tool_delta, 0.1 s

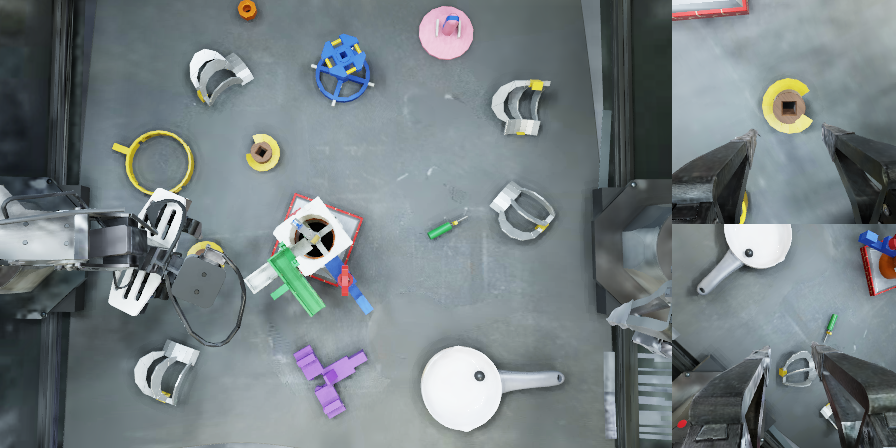R 297 476 -76, -41 89 -18, -78 -24 58, 30. L -205 653 -6, 22 97 -9, -38 0 -93, 49. Camera 721, 0 100 6, 100 0 0

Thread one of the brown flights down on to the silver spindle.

R500500500500500500501 L505501517501501502501
